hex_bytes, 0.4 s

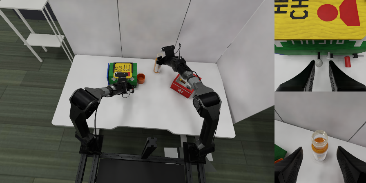R 186 760 669, -23 62 75, 96 1 28, 63. L -75 880 516, 0 84 54, 100 -1 1, 24. Camera 961, 2 88 48, 100 -2 0

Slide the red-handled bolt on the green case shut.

8008008008008008005D2720ACA86688B8656EBC2F
